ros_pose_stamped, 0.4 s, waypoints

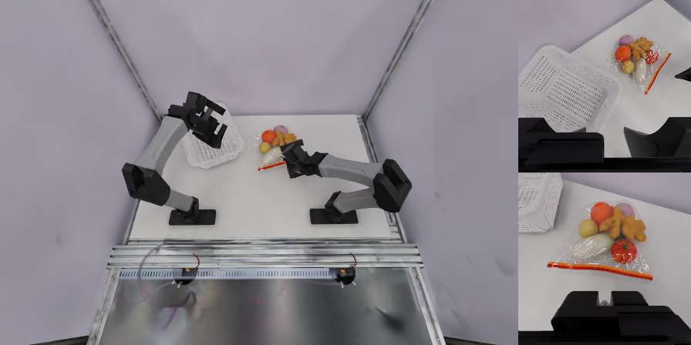R 187 -136 69, 59 21 -78, 36 -93 2, 0. L 256 208 210, 41 -32 -86, -62 -79 0, 74. Camera -339 -6 955, 51 2 -86, 0 -100 -2
right_pose: {position: {x: 0.1873, y: -0.1355, z: 0.0686}, orientation: {x: -0.927, y: -0.176, z: -0.326, w: 0.052}}
right_gripper: {position: 0.0000}
left_pose: {position: {x: 0.2561, y: 0.2075, z: 0.2103}, orientation: {x: 0.910, y: -0.315, z: 0.254, w: 0.089}}
left_gripper: {position: 0.0740}

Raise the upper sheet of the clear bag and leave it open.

right_pose: {position: {x: 0.2038, y: -0.1246, z: 0.0562}, orientation: {x: -0.924, y: -0.184, z: -0.329, w: 0.059}}
left_pose: {position: {x: 0.2561, y: 0.2078, z: 0.2095}, orientation: {x: 0.912, y: -0.312, z: 0.252, w: 0.087}}
